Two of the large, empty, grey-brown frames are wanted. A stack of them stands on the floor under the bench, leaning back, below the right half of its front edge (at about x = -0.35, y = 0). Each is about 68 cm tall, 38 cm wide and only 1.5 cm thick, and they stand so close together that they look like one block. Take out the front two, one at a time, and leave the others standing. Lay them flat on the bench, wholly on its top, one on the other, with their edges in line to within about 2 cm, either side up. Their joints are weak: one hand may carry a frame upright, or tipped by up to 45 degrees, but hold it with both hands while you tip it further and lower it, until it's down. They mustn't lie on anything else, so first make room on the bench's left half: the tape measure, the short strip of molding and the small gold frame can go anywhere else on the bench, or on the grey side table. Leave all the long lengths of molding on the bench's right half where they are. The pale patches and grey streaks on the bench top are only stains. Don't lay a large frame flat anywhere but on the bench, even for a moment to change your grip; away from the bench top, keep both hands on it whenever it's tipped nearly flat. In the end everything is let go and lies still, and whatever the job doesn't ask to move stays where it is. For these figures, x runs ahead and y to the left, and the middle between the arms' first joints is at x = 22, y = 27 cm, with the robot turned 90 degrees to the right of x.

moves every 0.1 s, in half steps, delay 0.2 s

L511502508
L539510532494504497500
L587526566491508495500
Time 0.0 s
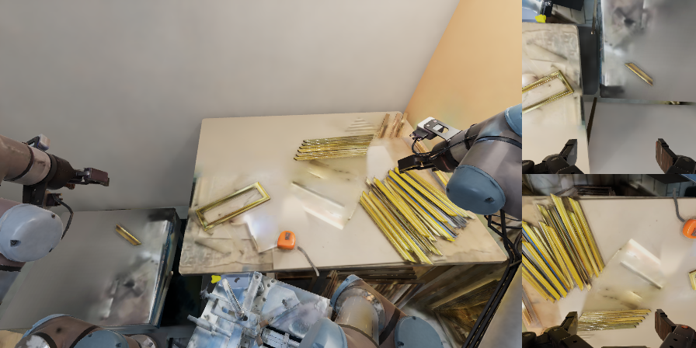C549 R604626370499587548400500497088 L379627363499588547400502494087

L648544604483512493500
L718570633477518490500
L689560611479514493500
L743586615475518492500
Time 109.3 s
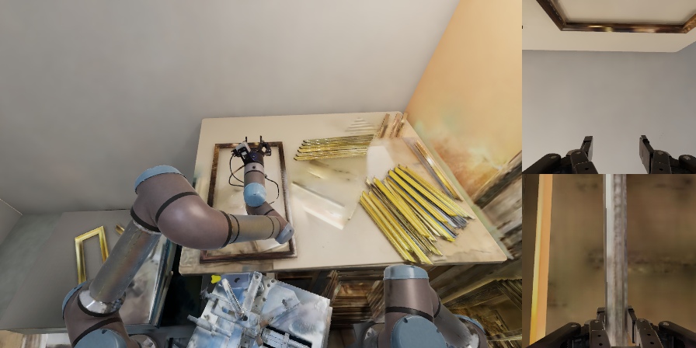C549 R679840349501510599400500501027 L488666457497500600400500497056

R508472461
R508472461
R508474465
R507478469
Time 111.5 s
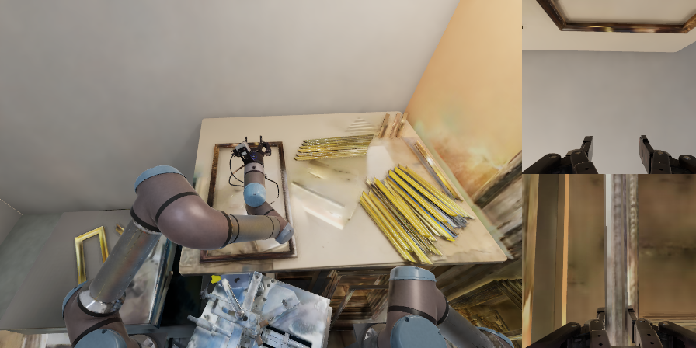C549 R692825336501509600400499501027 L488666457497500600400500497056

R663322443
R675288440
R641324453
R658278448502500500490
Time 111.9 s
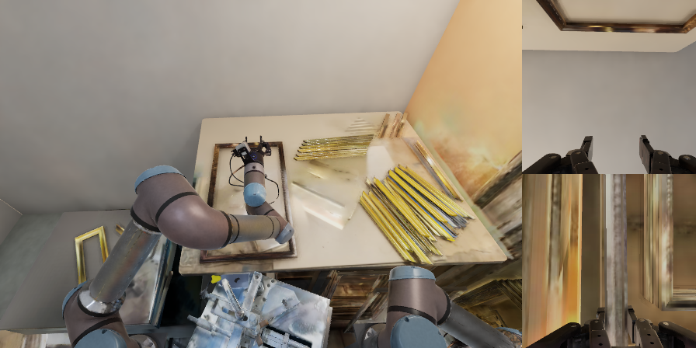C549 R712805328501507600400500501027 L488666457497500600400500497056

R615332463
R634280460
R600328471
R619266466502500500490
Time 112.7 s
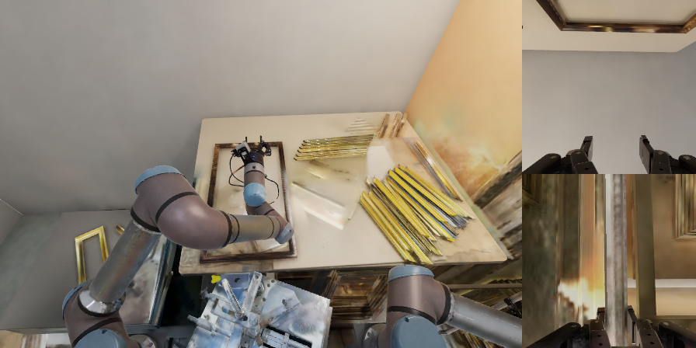C549 R742756318501506600400500501027 L488666457497500600400500497056

R565296488
R568230490
R549290496
R547224499502500500490
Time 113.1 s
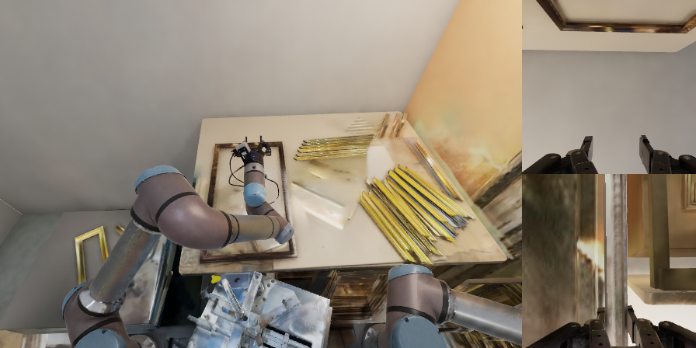C549 R751732316501505600400500501027 L488666457497500600400500497056

R532286501
R525222508
R515286508
R503226517502500500490
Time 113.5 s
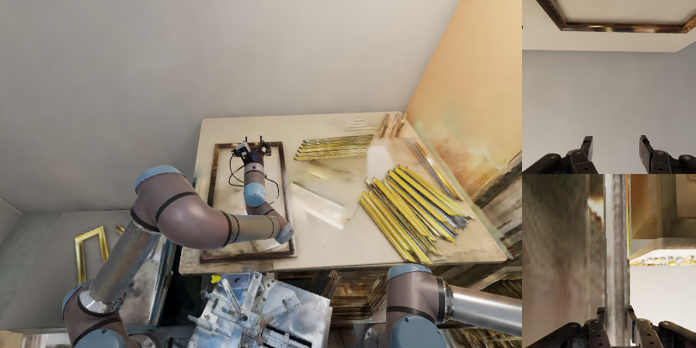C549 R757699315501504600400500501027 L488666457497500600400500497056

R498290514
R482234524
R483296520
R463246529502500500490
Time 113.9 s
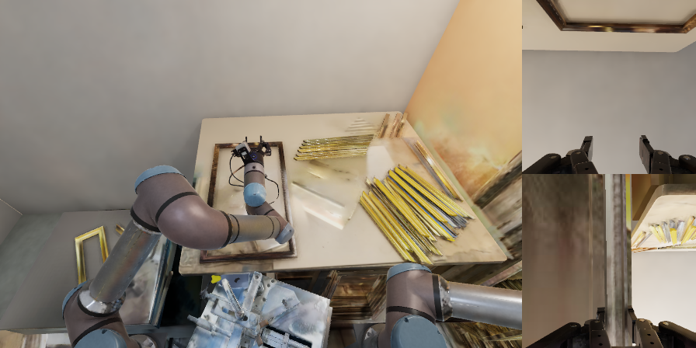C549 R758670316501503600400500501027 L488666457497500600400500497056

R441208539504500499490
R448260534
R424236545
R440310535
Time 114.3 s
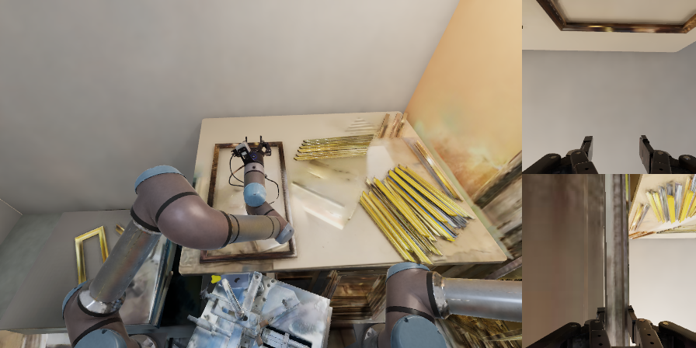C549 R754639319501502600400500501027 L488666457497500600400500497056

R421288542
R401274549
R417318542
R399308549502500500490
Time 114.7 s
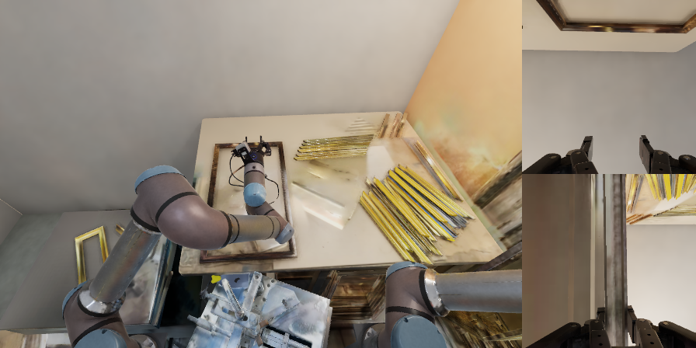C549 R745613324501501600400500501027 L488666457497500600400500497056

R391312552
R380314554
R378326554
R387350549
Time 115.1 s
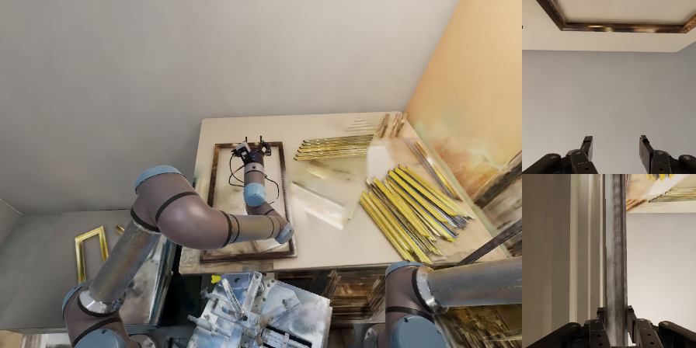C549 R733589330501501600400500501027 L488666457497500600400500497056

R404380542
R428414531
R454446521
R474470512
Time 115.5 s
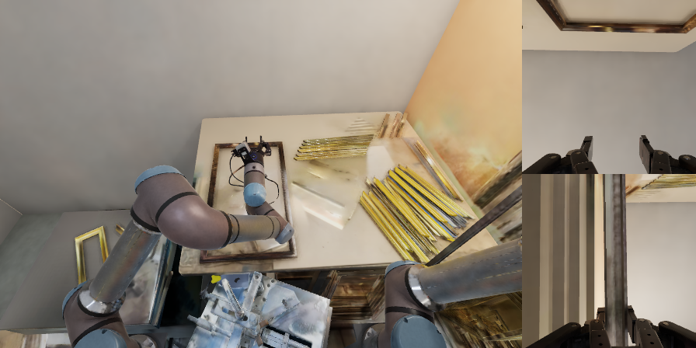C549 R720572335501501600400500501027 L488666457497500600400500497056

R487486508
R493494505
hold
hold
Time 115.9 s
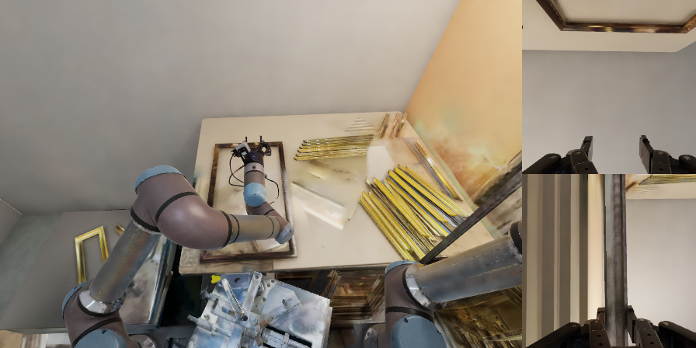C549 R717568336501501600400500501027 L488666457497500600400500497056

hold
R502504498
R502504498
R502504498
R502502498
R502502498
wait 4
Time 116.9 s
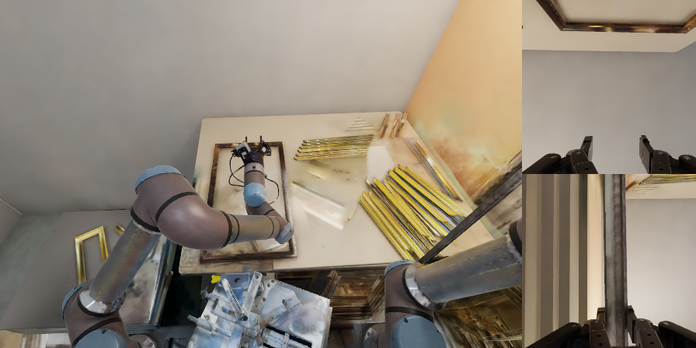C549 R717568337501501600400500501027 L488666457497500600400500497056

hold
R501498506
R502500527
R503500559
R500502601502500500490
R496504643
R487504686
R475506725
R456508758502498500490
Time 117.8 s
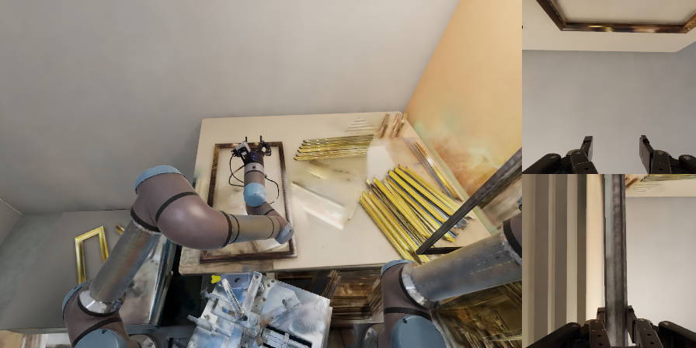C549 R717568347501500600400500501027 L488666457497500600400500497056

R459506708
R438506727
R413508745
R424508699
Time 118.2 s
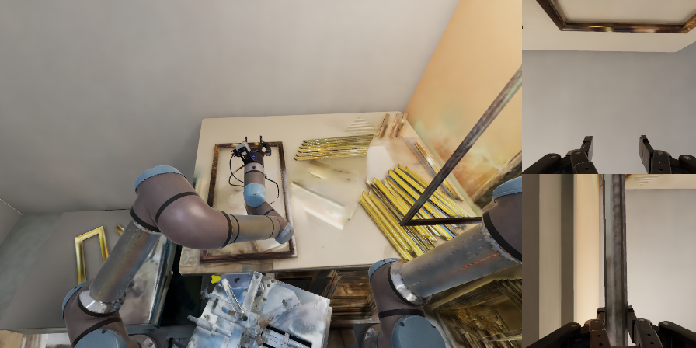C549 R713569374500499600400500500027 L488666457497500600400500497056

R392506726
R359508743
R378506696
R343508716502498500490
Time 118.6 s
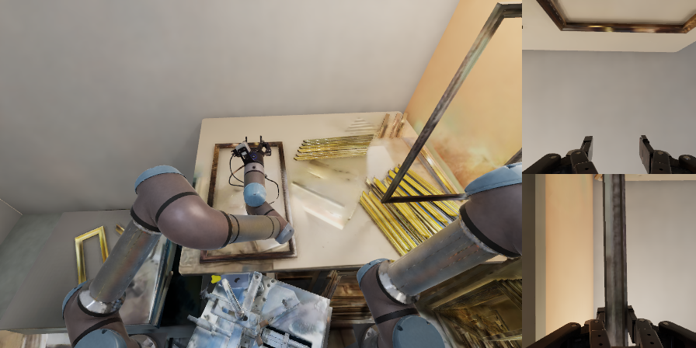C549 R704570401500499600400500500027 L488666457497500600400500497056

R307510725
R338508679
R302514692
R349510636
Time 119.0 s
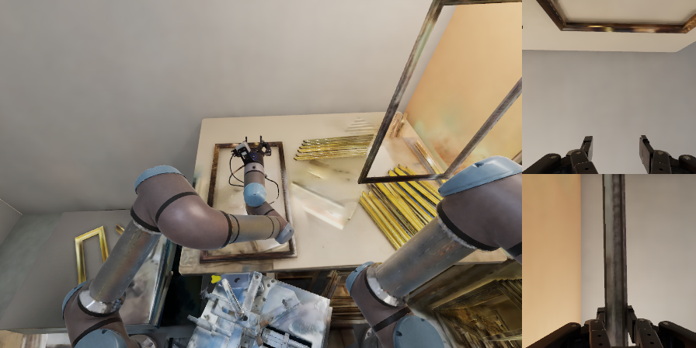C549 R683571431499499600400500499027 L488666457497500600400500497056

R309512648
R269514654498498502490
R307512622
R272514622
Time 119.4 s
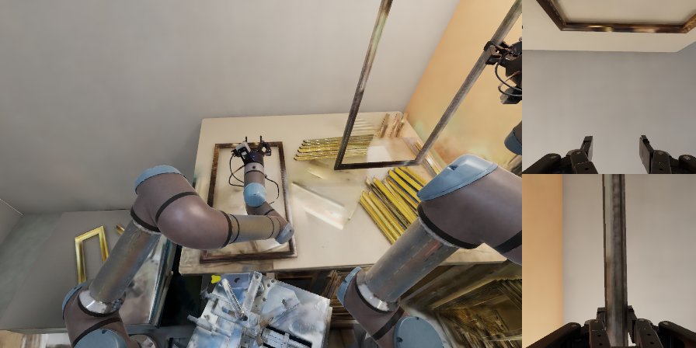C549 R662572449499498600400500499027 L488666457497500600400500497056

R248516612
R296514586
R271514578
R261514564
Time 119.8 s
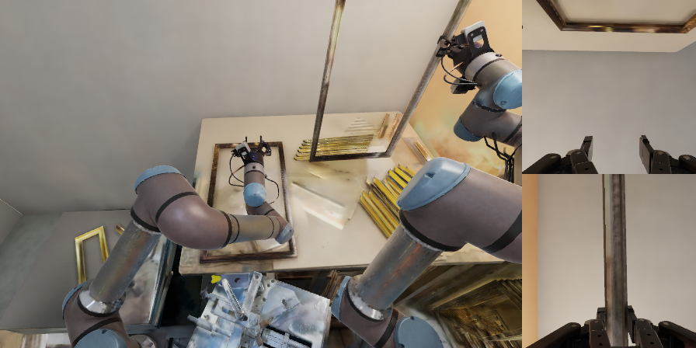C549 R635574464498499600400499498027 L488666457497500600400500497056

R245514553
R298512537
R304510524500498498490
R318510512
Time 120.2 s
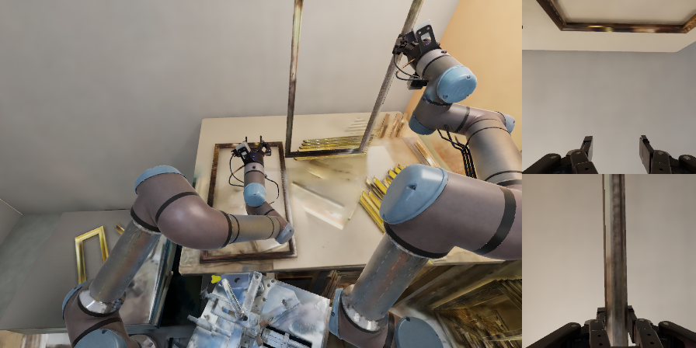C549 R607575472498500600400499498027 L488666457497500600400500497056

R327510505
R348508501
R385506498
R424504496
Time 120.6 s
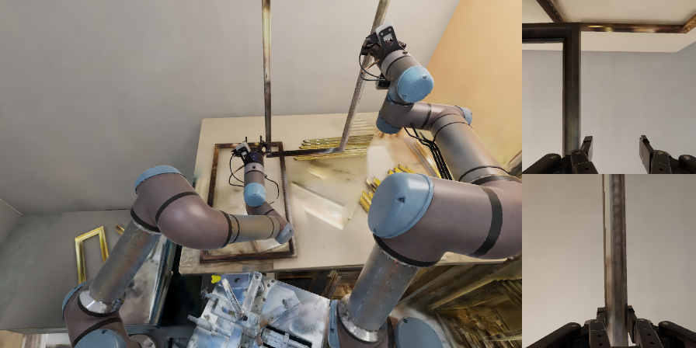C549 R586576473497500600400500497027 L488666457497500600400500497056

R456502497
R476502498
R488502498
R494502499
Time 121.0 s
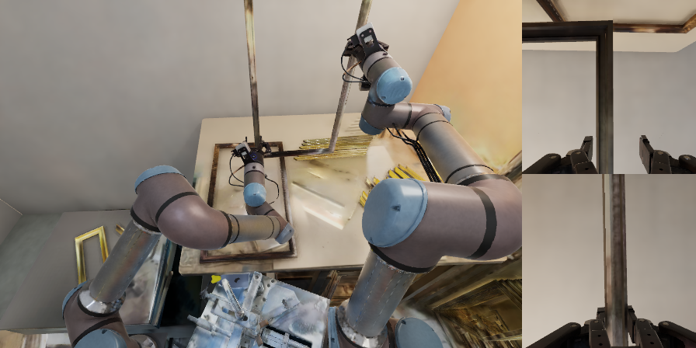C549 R578577473497500600400500497027 L488666457497500600400500497056

R496502499
hold
hold
hold
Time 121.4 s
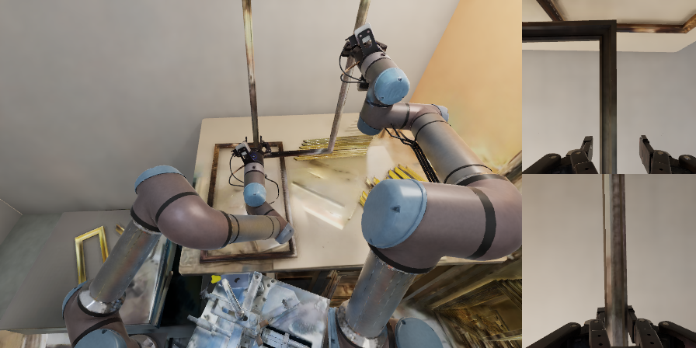C549 R577577473497500600400500497027 L488666457497500600400500497056

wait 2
L501500504
L503500509
L505500517
L506502525500500498500
L505502523
L506502525
L506502525
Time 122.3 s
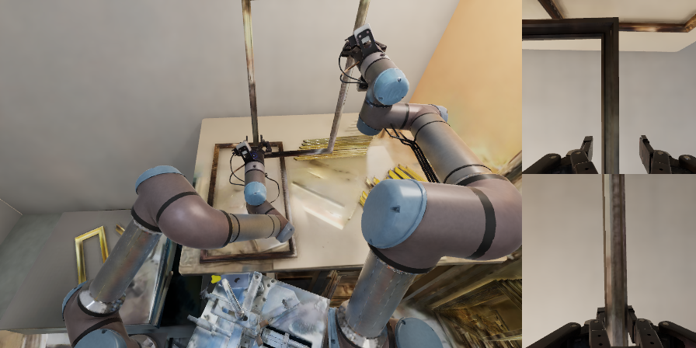C549 R577577473497499600400500497027 L489666459497500600400500497056

L506502525
L503502521
L503502521500500498500
L501502518
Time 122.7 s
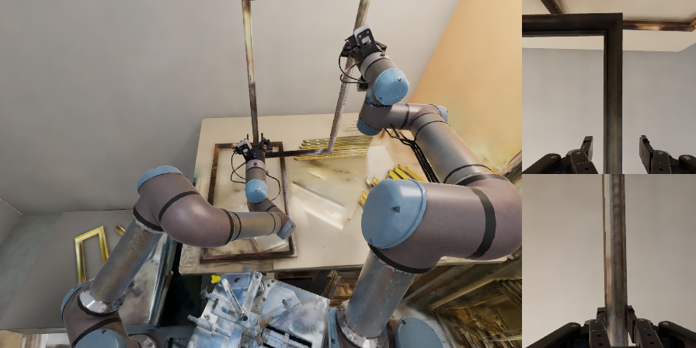C549 R577577473497499600400500497027 L490666461497500600400501497056

L503502519
L503502519
L501502516
L501502516
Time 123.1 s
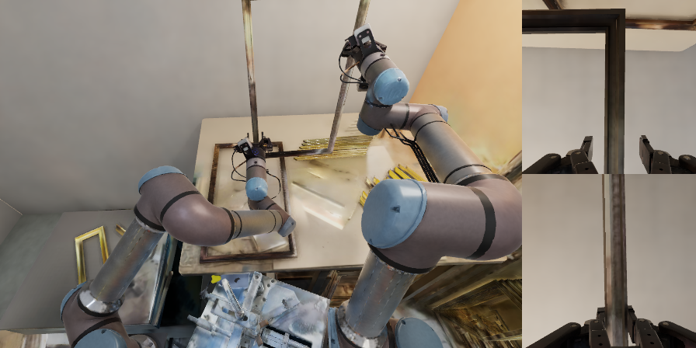C549 R577577473497500600400500497027 L490666464497500600400501497056

L500502514
L500500514
L498500512
L498500512
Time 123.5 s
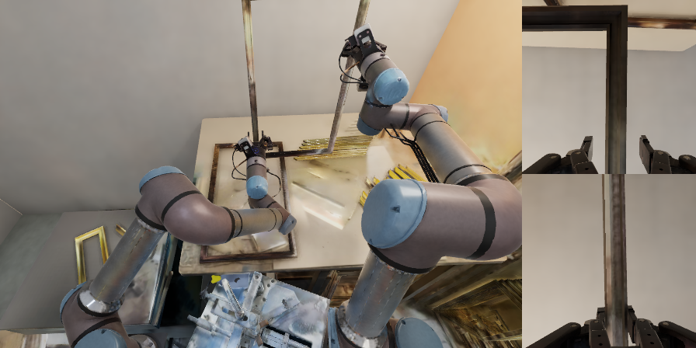C549 R577577473497500600400500497027 L490667466497500600400502497056

L498502512
L498502510
L499502508
L501502508
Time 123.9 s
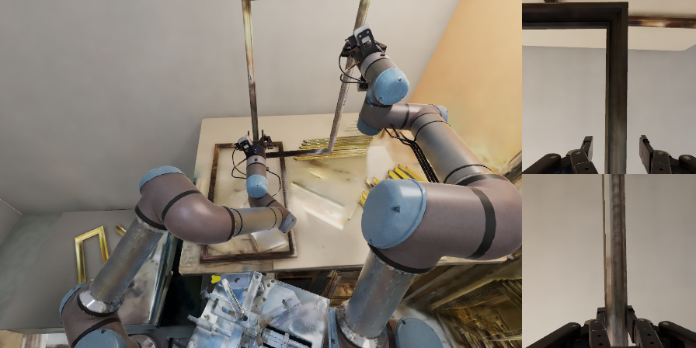C549 R577577473497500600400500497027 L490666467497500600400502497056

L501502508
L501502508
L499500508
L499500508
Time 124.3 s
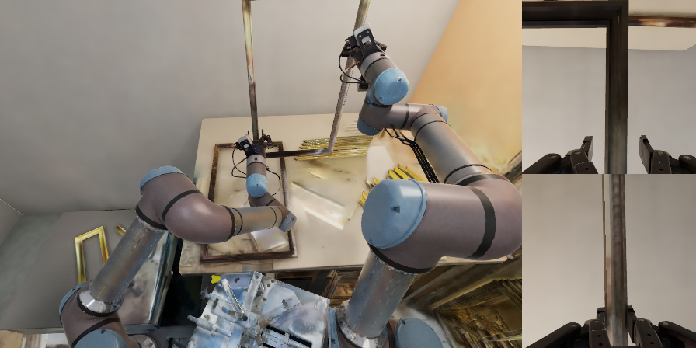C549 R577577473497500600400500497027 L490667468497500600400502497056

L499500508
L499500508
L499502508
L499502506
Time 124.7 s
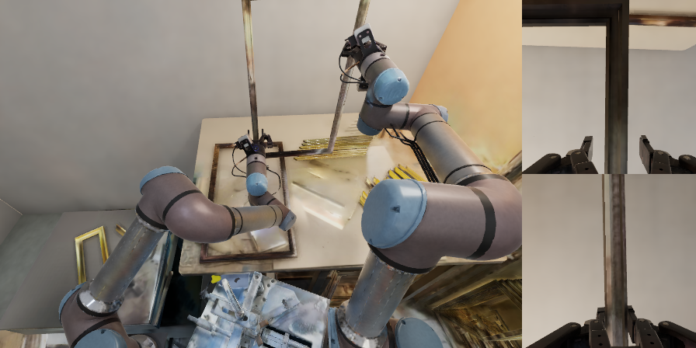C549 R577577473497500600400500497027 L490666469497500600400502497056

L499502504500500500460
L500500502500500500460
L500500500500500500460
hold
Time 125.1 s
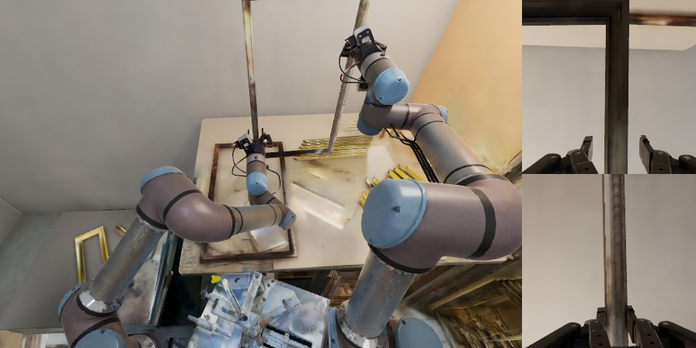C549 R577577473497500600400500497027 L490667469497500600400502497056

L500500500500500500460
L500500500500500500473
L500500500500500500473
L500500500500500500473
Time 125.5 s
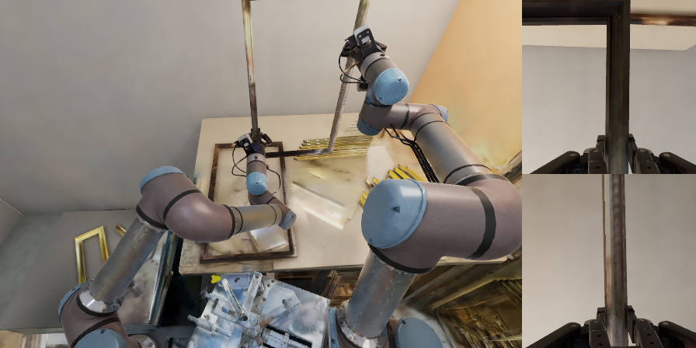C549 R577577473497500600400500497027 L490666470497500600400502497027

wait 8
R499500508496500499490 L498502500498500500490
R500500516494500501490 L498502500496500499490
R500502528488500500490 L498504498490500498490
R498504536486500500490 L499502496488500500490
R499504542484500500490 L497502495484500500490
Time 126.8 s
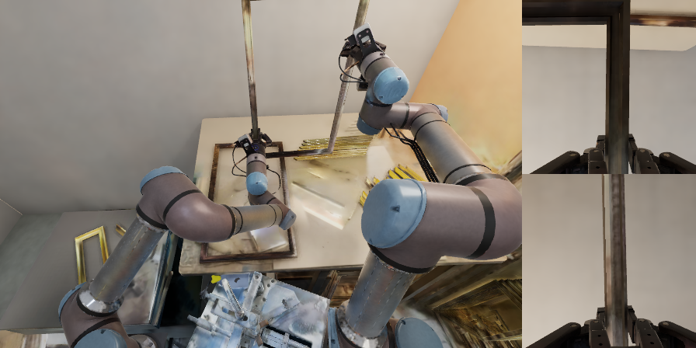C549 R576578474497501600400500497027 L490667470497501600400502497027

R500504540486500500490 L497502495486500500490
R498506540484502500490 L496502489484500500490
R498510540482502499490 L496504485482500499490
R497512542480502499490 L495504481480500499490
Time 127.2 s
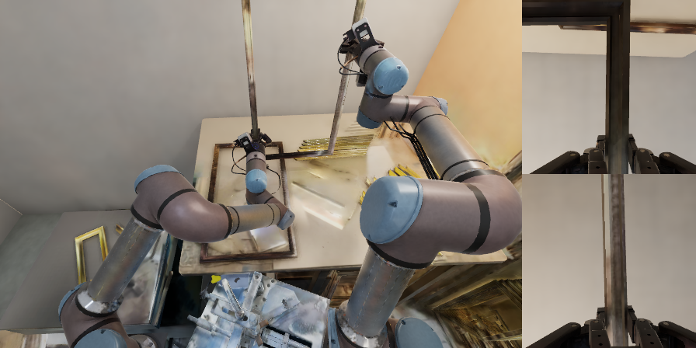C549 R576578479497508600400500497027 L490667469498507600400502497027

R497514542480502499490 L495506479480500499490
R496518540478500499490 L492506472478500501490
R494524540476500498490 L491508466476500500490
R492526537476500500490 L490510460476500500490
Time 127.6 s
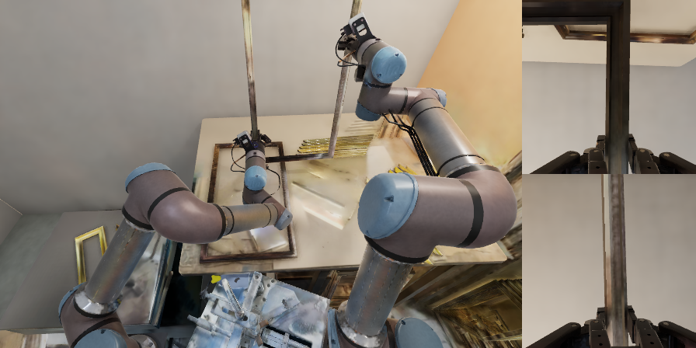C549 R576580484498516599400500498027 L490668467498515599400502497027

R491526533478500501490 L490510460476500500490
R489528529478500501490 L488512458478500501490
R490530525478500499490 L489512456478500501490
R489532520478500499490 L489514454478500499490
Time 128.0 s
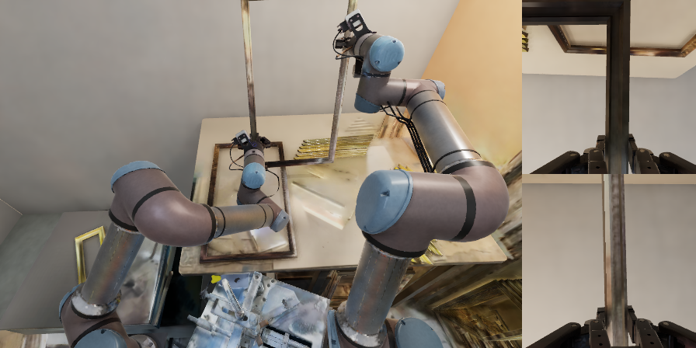C549 R574583489497526597400499497027 L488669463498525597400502497027

R489534519478502499490 L489514454478500499490
R489534517480502499490 L487514453478500499490
R490536513480502499490 L487514453480500501490
R488538510480500499490 L485514453480500501490
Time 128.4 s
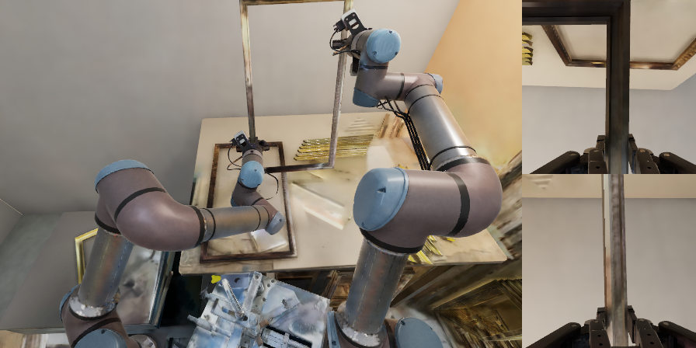C549 R573588491498535594400500498027 L487671457498534594400502497027

R488538510480500499490 L487514453480500501490
R489538508482500499490 L485516453480500501490
R487540506482500499490 L485516453482500499490
R487540504482500499490 L485516453482500499490
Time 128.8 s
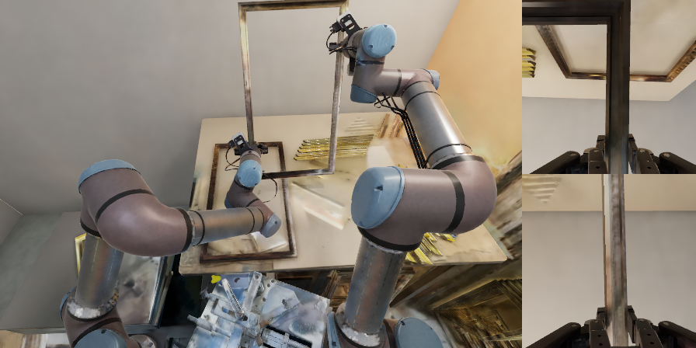C549 R571592492498543590400500498027 L485673452498542591400501497027

R487540504482500499490 L485516453482500499490
R488540502482502499490 L485516453482500499490
R488542502484502500490 L485516455482500499490
R486542500484502500490 L483518455482500499490
